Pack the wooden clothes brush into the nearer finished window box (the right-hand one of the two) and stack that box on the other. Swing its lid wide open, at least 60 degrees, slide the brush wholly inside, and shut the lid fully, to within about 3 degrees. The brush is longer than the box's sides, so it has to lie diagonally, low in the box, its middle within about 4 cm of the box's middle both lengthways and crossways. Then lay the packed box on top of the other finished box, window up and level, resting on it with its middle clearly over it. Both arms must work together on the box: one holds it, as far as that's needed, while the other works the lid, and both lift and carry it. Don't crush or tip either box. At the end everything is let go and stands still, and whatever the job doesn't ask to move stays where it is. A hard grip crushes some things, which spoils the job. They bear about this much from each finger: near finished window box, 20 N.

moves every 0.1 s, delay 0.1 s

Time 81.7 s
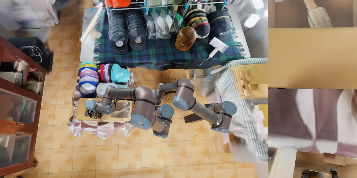C571 R474853319417543464540500408033 L418839310507600500495500400087

hold
hold
hold
hold
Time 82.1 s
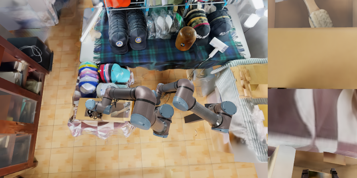C571 R473853318417543464540500408033 L418839310507600500495500400087

R498500500
R495500498
R492501497
R492501496
R492502496
R492502496
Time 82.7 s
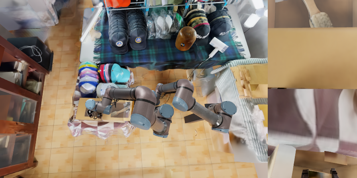C571 R472853318417543464540500408033 L418839310507600500495500400087

R492502496
R493501497
R493501497
R495501497
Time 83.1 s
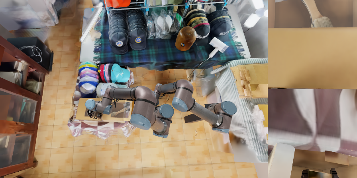C571 R470854317417543464540500408033 L418839310507600500495500400087

R495501497
R496502498
R496502498
R496502498
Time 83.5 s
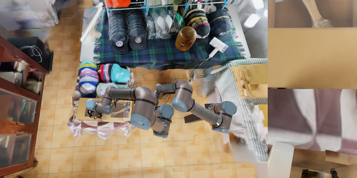C571 R468854317417543464540500408033 L418839310507600500495500400087

R496502498
R496502498
R497502498
R497502498
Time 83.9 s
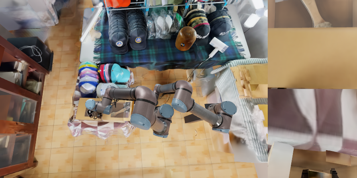C571 R467854316417543464540500408033 L418839310507600500495500400087

R497503499
R497503499
R498503499
R498503499
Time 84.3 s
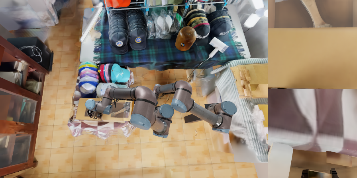C571 R467855316417543464540500408033 L418839310507600500495500400087

R498503498
R498503499
R499502499
hold
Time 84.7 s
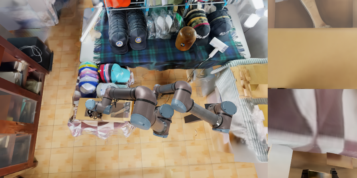C571 R466855316417543464540500408033 L418839310507600500495500400087

hold
hold
R500501500500500500514
R500500500500500500514
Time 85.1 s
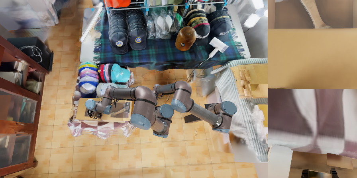C571 R466856316417543464540500408033 L418839310507600500495500400087

R500500500500500500514
R500500500500500500514
R500500500500500500512
hold
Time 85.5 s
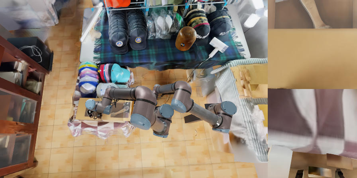C571 R466856316417543464540500408047 L418839310507600500495500400087

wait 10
R506500502
R511499505
R516499507
R519496509
R521494510
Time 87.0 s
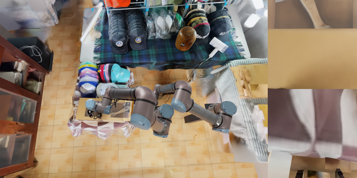C571 R468857316417543464540500408047 L418839310507600500495500400087

R522495510
R521495506500498501490
R521495501500496501490
R516496493500493501471
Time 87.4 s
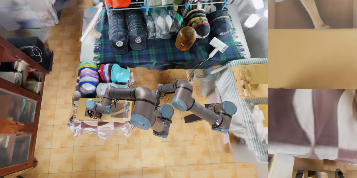C571 R473856318417543464540500408047 L418839310507600500495500400087

R513497487500490501471
R509498484500490501480
R506498481500489500463
R505498480500489500476
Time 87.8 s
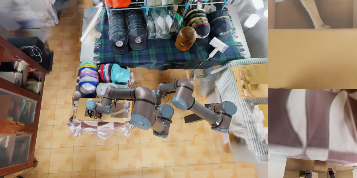C571 R477856315420543458546500411021 L418839310507600500495500400087

R504498481500490500481
R499498480500492501481
R494497480500495501494
R490497483500497501500
